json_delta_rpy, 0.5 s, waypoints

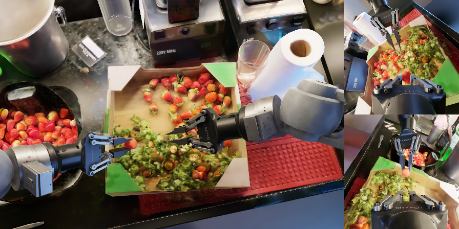R 414 -47 113, 23 78 -59, 94 -1 35, 13. L 427 42 96, 15 -79 -59, -79 27 -56, 18. Camera 229 -10 755, 35 -8 -94, -25 -97 -1

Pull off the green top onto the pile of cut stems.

{"right": {"position": {"x": -6.6, "y": 10.8, "z": -51.1}, "rotation": {"roll": -13.3, "pitch": -0.2, "yaw": -4.6}, "grip": 0.10}, "left": {"position": {"x": 32.6, "y": 163.8, "z": 6.2}, "rotation": {"roll": 30.4, "pitch": -8.6, "yaw": -16.5}, "grip": 0.16}}
